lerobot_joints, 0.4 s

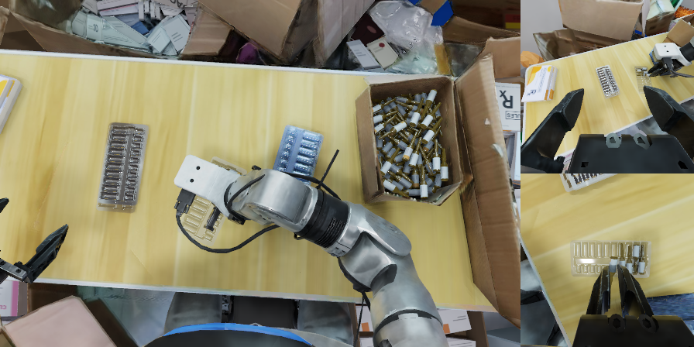R joints -53 -5 49 -1 42 83 -2, 228 69 45, 13 39 -91, 93 -37 -2, 9. L joints 35 44 73 -44 -42 64 -60, 166 281 207, 75 -32 -58, -37 -93 4, 81. Camera 113 -3 753, 22 1 -98, 4 -100 0
{"right_j1.pos": -52.6, "right_j2.pos": -5.1, "right_j3.pos": 48.6, "right_j4.pos": -0.5, "right_j5.pos": 42.4, "right_j6.pos": 83.1, "right_j7.pos": -1.7, "right_grip.pos": 12, "left_j1.pos": 35.0, "left_j2.pos": 44.4, "left_j3.pos": 73.2, "left_j4.pos": -43.9, "left_j5.pos": -42.3, "left_j6.pos": 63.8, "left_j7.pos": -60.1, "left_grip.pos": 99}

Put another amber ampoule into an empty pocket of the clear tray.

{"right_j1.pos": -53.6, "right_j2.pos": -4.8, "right_j3.pos": 48.4, "right_j4.pos": -0.7, "right_j5.pos": 42.2, "right_j6.pos": 82.7, "right_j7.pos": -1.6, "right_grip.pos": 4, "left_j1.pos": 35.0, "left_j2.pos": 44.4, "left_j3.pos": 73.2, "left_j4.pos": -43.9, "left_j5.pos": -42.3, "left_j6.pos": 63.8, "left_j7.pos": -60.1, "left_grip.pos": 100}
